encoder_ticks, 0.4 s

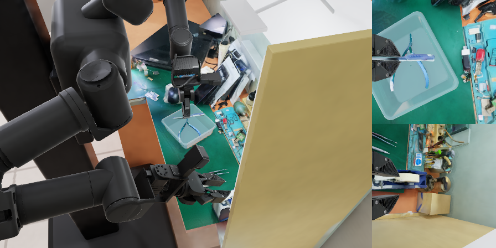R joints 81 -23 -44 -158 -48 26 0, 257 -342 209, 79 10 -60, 12 -99 0, 33. L joints -86 39 -120 -129 152 -1 69, 253 77 82, 0 0 -100, -9 -100 0, 8. Camera 52 -737 988, 16 64 -75, 97 -25 -1
2965,1789,1550,251,1502,2344,2043,33,1069,2494,688,579,3781,2038,2832,8

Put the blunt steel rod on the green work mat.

2965,1789,1550,251,1502,2344,2043,32,1089,2453,711,594,3793,2009,2819,0
